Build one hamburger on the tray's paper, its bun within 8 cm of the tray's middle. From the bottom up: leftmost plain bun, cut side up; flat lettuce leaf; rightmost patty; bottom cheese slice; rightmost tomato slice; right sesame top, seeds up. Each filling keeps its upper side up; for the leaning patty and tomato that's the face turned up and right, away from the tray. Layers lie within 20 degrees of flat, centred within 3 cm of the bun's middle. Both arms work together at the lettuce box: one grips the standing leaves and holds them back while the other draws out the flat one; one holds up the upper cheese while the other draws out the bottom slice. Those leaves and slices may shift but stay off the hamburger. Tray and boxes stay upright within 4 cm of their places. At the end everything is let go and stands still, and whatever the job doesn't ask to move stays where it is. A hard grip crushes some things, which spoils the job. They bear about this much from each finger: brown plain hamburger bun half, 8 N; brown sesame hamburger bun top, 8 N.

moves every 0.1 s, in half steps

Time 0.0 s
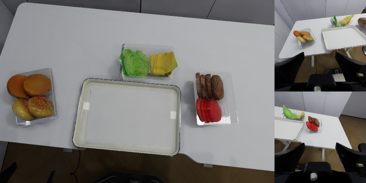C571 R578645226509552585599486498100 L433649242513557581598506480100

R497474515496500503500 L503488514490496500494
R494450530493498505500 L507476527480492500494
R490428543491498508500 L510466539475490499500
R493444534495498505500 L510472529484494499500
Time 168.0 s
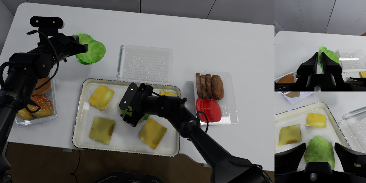C571 R495681296447581524543501590093 L452644339516566573599489488013

R502478498 L530500496503500504500
R504458497 L560498492504500509500
R505444497 L578498491504500511500
R513428495502502502500 L584496489505502513500
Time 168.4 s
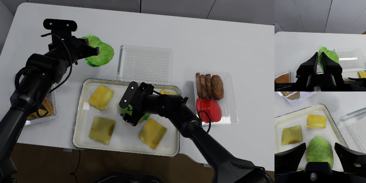C571 R495677296447582524543502590093 L462644337514565574599493487013

R522424496502504502500 L582494494505502515500
R524428495502506502500 L578500494503500516500
R542432496502516502500 L578504493503500516500
R560436494502524502500 L578504493503498516500
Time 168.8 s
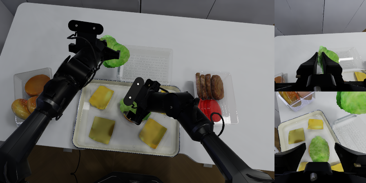C571 R500667296448581527549502587093 L476643336511564576599502484013

R570442492502530500500 L576504493503498516500
R576448491500532500505 L568508494503498516500
R580448490500534500505 L560514496501498516500
R580450490502534500500 L552518496501498516500
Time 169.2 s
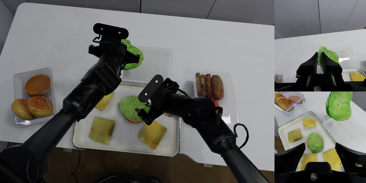C571 R512659295453581537564502577097 L489644334507563577598509483013

R580450490500534500500 L530536498499496515500
R580452490500534500500 L511554502499496515500
R575456489500532500500 L497558505498494513500
R572464492496536503500 L493570505496494513500
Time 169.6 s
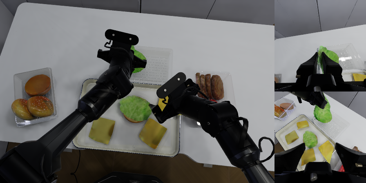C571 R524651295461580545577502563098 L491651334502564577598516484013

R572472494493542505500 L495580505496496513500
R569484496491546508500 L500572502498498509500
R565492497490546510500 L500560502
R557498501490546512500 L502534502
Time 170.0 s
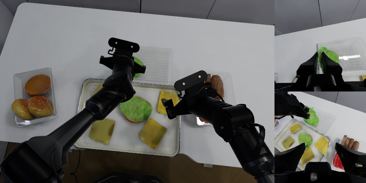C571 R534649295469581550590509542098 L491661334499566575597519485013

R554500504488546513500 L502518502
R550504504488548513500 L500508502
R548508505488548513500 L500508502
R545510503489546515500 L500508500
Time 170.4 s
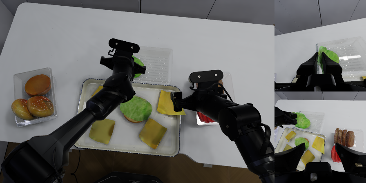C571 R542650296476582552597519515098 L491662334499565576597519485013

R545514503489546515500 L500508500
R545516503491546514500 L500508500
R546516505491548514500 L500508500
R546516505493548514500 L498506500
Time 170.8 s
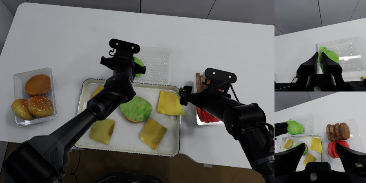C571 R549652297483583553595527488098 L491662334499565576597519485013

R544516507493548514500 L498506500
R544518507495548515500 L498506500
R544518507495548515500 L498506500
R544518505497548515500 L498504500
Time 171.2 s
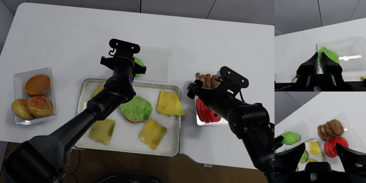C571 R555654297490584553586535462098 L491662334499565576597519485013

R544518505497548515500 L498504500
R546518505497548515500 L500504500
R546518505497548515500 L498504500
R544518504499546515500
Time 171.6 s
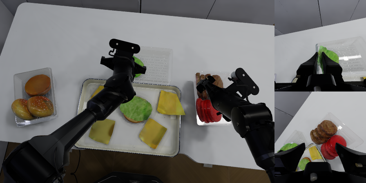C571 R562657298497585553568541439098 L491662334499565576597519485013

R543516502499546515500
R531512502500532508500
R529512502500528508500
R527512501499528506500
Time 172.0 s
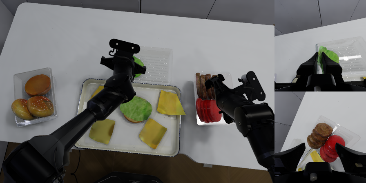C571 R566658298501585553553544428098 L491662334499565576597519485013

R529512500500528508500
R520510500501520504500
R518508500501516504500
R518508500501516504500
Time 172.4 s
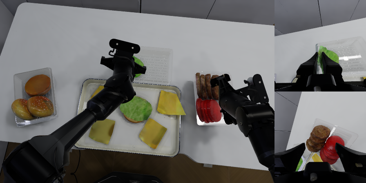C571 R569659298504585553540547421098 L491662334499565576597519485013

R522510500501520504500
R522510500501522504500
R520510500501518504500
R514508499500510502500
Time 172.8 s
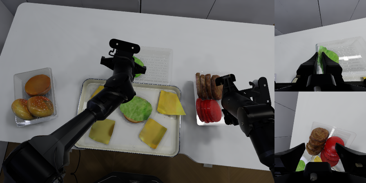C571 R572660298507585552529548418098 L491662334499565576597519485013

R508506500
R504504499
R504504499
R504504499
R504504499
R504504499
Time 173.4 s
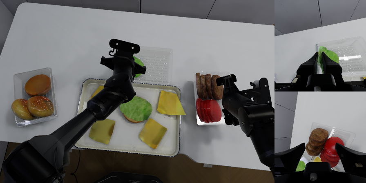C571 R572660298507585552529548417098 L491662334499565576597519485013

hold
hold
hold
hold
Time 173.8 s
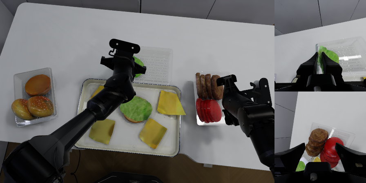C571 R573661298508585552529548417098 L491662334499565576597519485013

hold
R502524518 L500498500500500500520
R505546538 L500496498500500500520
R507540533 L500492498500500500511
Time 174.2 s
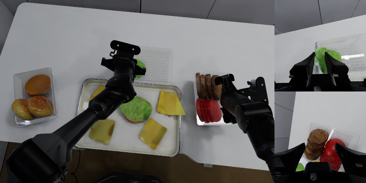C571 R573666301508585551529547417098 L491665334497566575597521485031

R505542538 L502478500
R507544545502498500500 L502472500
R505532538 L502472502505500495500
R503510526 L504448487505500495500
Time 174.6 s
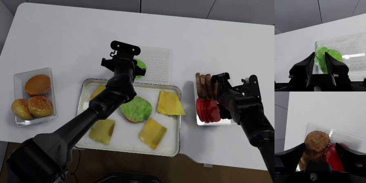C571 R575674305508586550529546416098 L491666334497567575597521485031

R499492515 L502428471505500495500
R498486511 L504418456504502497508
R498488511 L505418446502504498508
R498488511 L515446432497512495505
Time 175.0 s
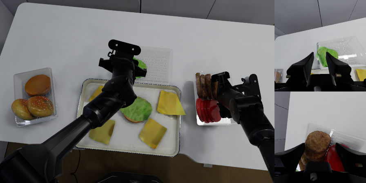C571 R575674306508586551529547416098 L491655328499566575597520484039

R497490507 L523472420492518491500
R499496504 L525486424492520491500
L534494424492522489500
L537494421491526487500
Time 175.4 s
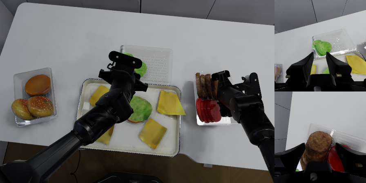C571 R575673307508585552530547417098 L494654315507571570595516474040

L540496416491528485500
L533492440494522489500
L533492440495520487500
L536496434493522487500
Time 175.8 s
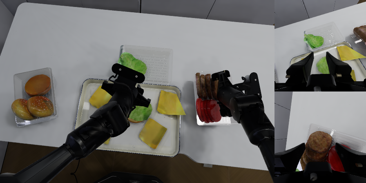C571 R575673307508585552530547417098 L498656304518575564592511463040

L539498421491526485500
L531494443496520489500
L534502444496518489500
L537510440496516489500
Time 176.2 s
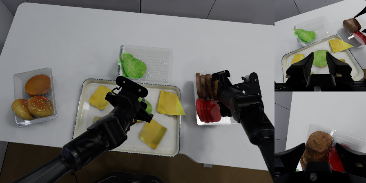C571 R575673307508585552530547417098 L502659293526577557588505453040

L543518430493518487500
L545526432493514487500
L546532436493510485500
L544534442495508487500
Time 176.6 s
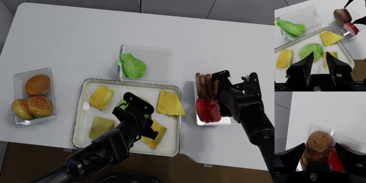C571 R575673307508585552530547417098 L508665282533579551585499447040

L535524460498506488500
L531522469498506492500
L527520472498504492500
L527520472499504494500
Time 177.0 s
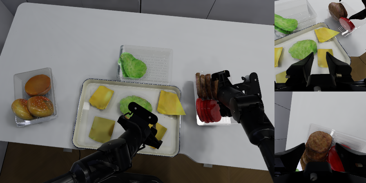C571 R575673307508585552530547417098 L511670277536580549583496445040

L524518475499504494500
L520514480499504494500
L517510484499504494500
L518508486499504494500
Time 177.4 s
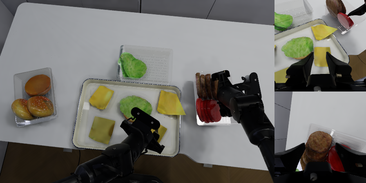C571 R575673307508585552530547417098 L513673274537580547583494444040

L518508486499504494500
L517508484501504496500
L515508485501504496500
L514502489
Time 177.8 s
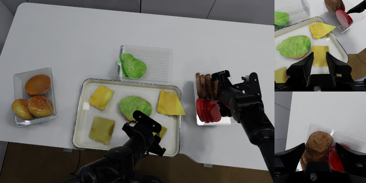C571 R575673307508585552530547417098 L515675272538580547582494444040

L511498494
L509496496
L509496496
L509496496
L509496496
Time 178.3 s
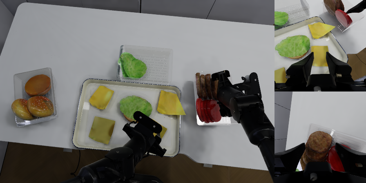C571 R575673307508585552530547417098 L515675271539580547582493443040

L507498496
L504498497
hold
hold
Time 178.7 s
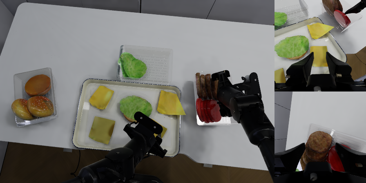C571 R575673307508585552530547417098 L516675271540579546582493443040

hold
R501508506500502502500 L500504502500498500526
R503516516501502506500 L502510502500494502526
R504522518501502506500 L503516504503492504539
